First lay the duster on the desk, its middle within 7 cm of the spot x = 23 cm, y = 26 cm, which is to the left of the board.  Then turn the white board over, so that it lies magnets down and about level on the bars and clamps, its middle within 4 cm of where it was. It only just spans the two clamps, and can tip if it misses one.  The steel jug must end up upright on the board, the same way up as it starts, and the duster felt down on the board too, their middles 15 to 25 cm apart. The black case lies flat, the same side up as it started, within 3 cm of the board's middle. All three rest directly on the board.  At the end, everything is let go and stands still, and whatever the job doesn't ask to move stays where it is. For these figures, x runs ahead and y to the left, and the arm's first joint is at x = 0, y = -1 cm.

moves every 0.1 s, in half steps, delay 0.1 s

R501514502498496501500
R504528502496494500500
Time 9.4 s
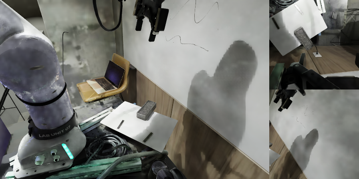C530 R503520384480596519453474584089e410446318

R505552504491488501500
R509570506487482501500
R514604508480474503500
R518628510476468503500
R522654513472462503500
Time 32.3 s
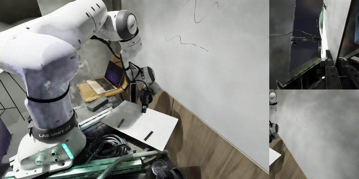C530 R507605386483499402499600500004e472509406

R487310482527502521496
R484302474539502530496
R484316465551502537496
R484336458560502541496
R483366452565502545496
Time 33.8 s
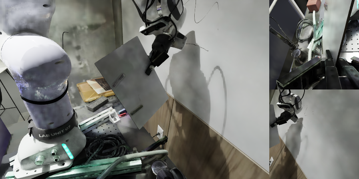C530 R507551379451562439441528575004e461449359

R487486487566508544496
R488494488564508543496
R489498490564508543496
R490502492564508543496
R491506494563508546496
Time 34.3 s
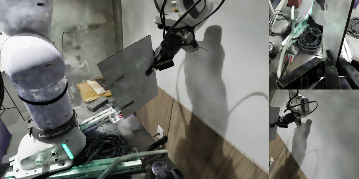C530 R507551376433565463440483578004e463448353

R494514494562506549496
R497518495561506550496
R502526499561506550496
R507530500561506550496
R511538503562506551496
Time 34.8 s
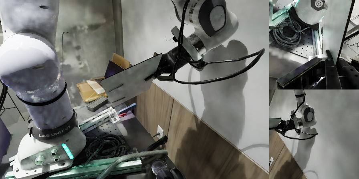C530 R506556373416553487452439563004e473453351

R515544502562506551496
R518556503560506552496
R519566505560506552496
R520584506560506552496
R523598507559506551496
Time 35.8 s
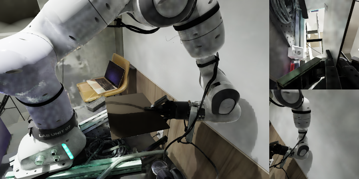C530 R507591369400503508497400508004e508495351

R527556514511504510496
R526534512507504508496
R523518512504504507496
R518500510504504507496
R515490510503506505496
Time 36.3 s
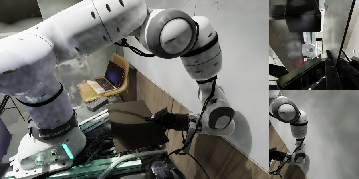C530 R508604370400499508501400503004e513510351

R512482509503506505496
R511478507503506505496
R510478508501506506496
R508478509501506506496
R507478508501506506496
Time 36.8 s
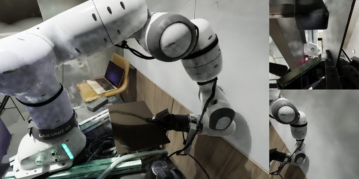C530 R509605370400500508501400503004e513512351

R507478508501506506496
R506486510501506506496
R506494513501506506496
R504504514501506506496
R503510517501508506496
R503510517501508506496
R505508516501508506496
R508506514502508503496
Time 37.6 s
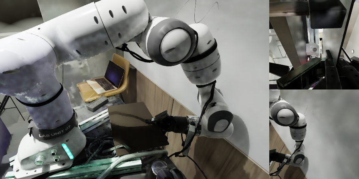C530 R508608371400498508502400502004e513515351

R510504513502508503496
R511504514501508502496
R511504514501508502496
R511504514501508502496
R511504514500508500496
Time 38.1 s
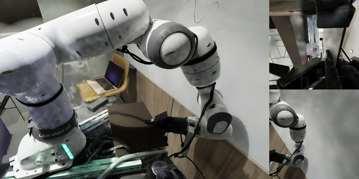C530 R508608371400497508503400502004e513516351

R511504514500508500496
R511504514500508500496
R511504514500508500496
R511504514500508500496
R511504514500508500496
R510502513500506500496
R508502509
R504502507
R503502505
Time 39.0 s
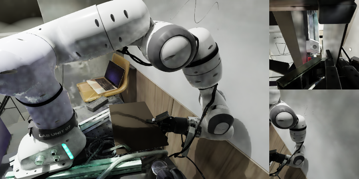C530 R510608372401497511503400501004e514517350

R500502504
R500504504
R500502504497500499540
R500502504497500499540
R500500504497500499540
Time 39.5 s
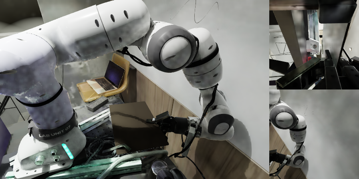C530 R510609372401497511503400500011e514517349

R499498503498500501535
R504498502497500495525
R507498500495500489516
R513496499495500480507
R518492499494500471500
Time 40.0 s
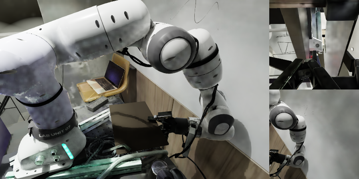C530 R511611372401500511500400501051e514517349

R518484496494498466500
R514476492493498465500
R509474488491496466500
R502476485491494466500
R502478480490494464500
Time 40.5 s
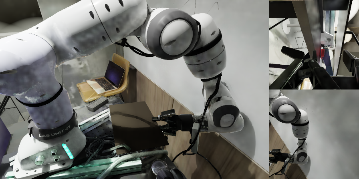C530 R518613374403520514481402503051e513508349

R501480478492492463500
R506478475491492461500
R511476472491490459500
R515470470488492458500
R517464471487492456500
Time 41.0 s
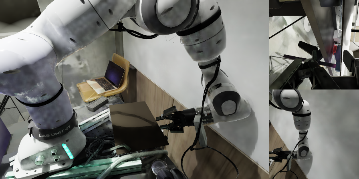C530 R524613374410542513459409508051e509495351

R504442472479502461500
R492424475470510467500
R478402476458522469500
R472388477451530469500
R465396465449532470537
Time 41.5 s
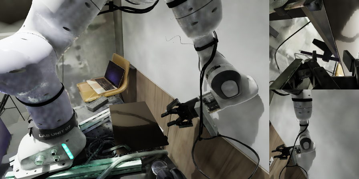C530 R530606373422562512442422524051e500478352

R458406453452532471537
R448436422453530472534
R442462397456530473524
R437484365453532472515
R433494347453534472505
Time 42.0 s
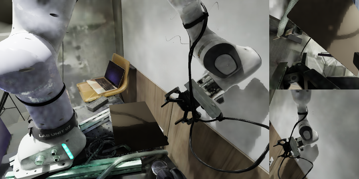C530 R529595363436577507440445557086e485461350

R431496343452536471500
R432494349455534471500
R434490369457532472500
R439488385461528474500
R443488406468524478500
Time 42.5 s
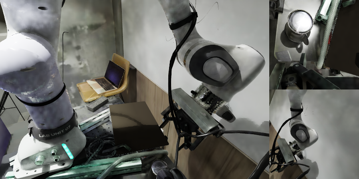C530 R523597331451587494452479585089e474452342

R449490421471520480500
R455492441478516483500
R460492454482512485500
R464492468487508489500
R467492476489504490500
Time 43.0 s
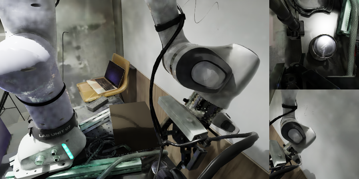C530 R520597318458590487462496592089e469448338

R471490487494500494500
R473490498
R475490506
R476490507
R476490507
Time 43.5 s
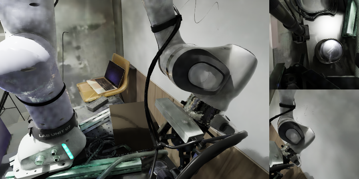C530 R519598315459590485464500593089e467448337

R478490506
R483490503
R485492502
R486492504
R486494504
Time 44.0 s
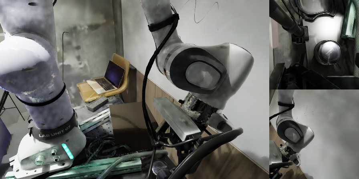C530 R518597315460590484464500593089e466447337

R486494504
R485504502
R485514502
R484536500
R483554499
R483562499
R484564500
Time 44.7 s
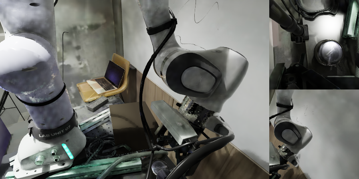C530 R517601315461591484463501593089e468448338

R488558503
R489552505
R493544504
R495536503
R497524502505498501500
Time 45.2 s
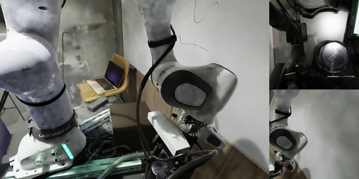C530 R516610315461590483464503593089e476452341

R498516501505498501500
R499508503505496501500
R498506504505496501500
R499504505505496501500
R496504505505496501500
R496504505505496501500
R496504505505496501500
R496504505505496501500
R496504505505496501500
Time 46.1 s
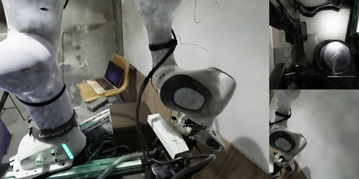C530 R516612315461590483464503593089e477454342

R496504505
R497504502
R497504502
R497502499
hold
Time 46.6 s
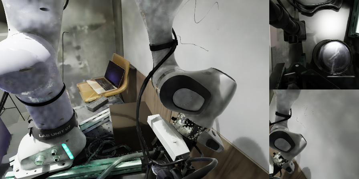C530 R516612315461591484463500593089e478454342

hold
hold
R498500501500500500460
R498500501500500500460
R498500501500500500460
R498502501500500500460
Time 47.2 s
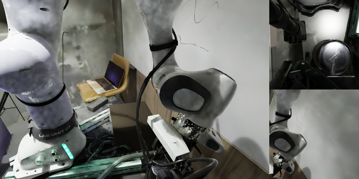C530 R516612315461591484463500593070e478454342

R498500501500500500460
R498500501500500500460
R498488501500500500460
R498478501500500500460
R498446501
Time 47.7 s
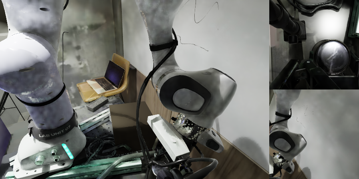C530 R516612315461591484463500593062e476453341

R498416501
R495386503
R493368504
R486376523
R478394541496504500490
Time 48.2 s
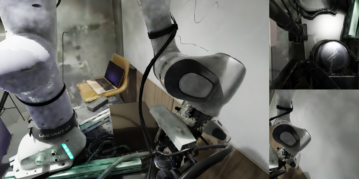C530 R517601316461591485462499592062e469449338

R466426575495502503490
R457452599493502504490
R453472615491500505490
R452482625492502507490
R454490617494504506490
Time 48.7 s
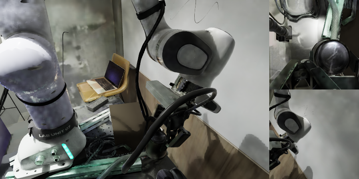C530 R512591333460590484461499592062e457444336

R458494605496504505490
R466506575496506505490
R473518552495506503490
R482524525495506503490
R490528511494504501490
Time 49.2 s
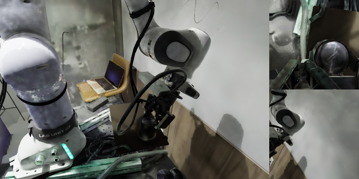C530 R507593348458589484461498592062e458444340

R495526503494504501490
R497524502496504500490
R499520503
R500518504
R500510504
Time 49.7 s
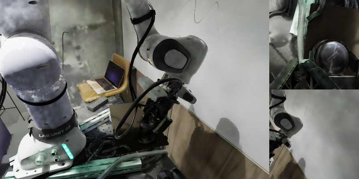C530 R507598348457589484462498593062e461445343

R500504504
R500504504
R500504504
R500504504
R500504504
R500504504
R500504504
R500504504
R499504503
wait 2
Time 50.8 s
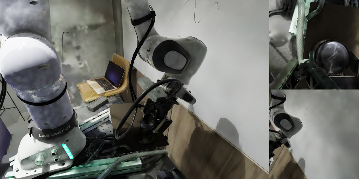C530 R507598349457589484462499593062e461446344

hold
R499502498497502499527
R498502497497502499527
R500502496498502501527
R500500496498502501520
R500484496498500501511
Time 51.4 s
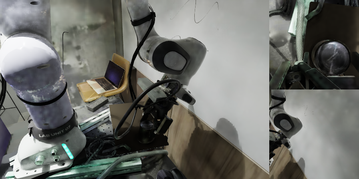C530 R506599349457589483463499593088e462446344

R502470496
R502442499
R499416498
R486404508499498498500
R476404515498494497500
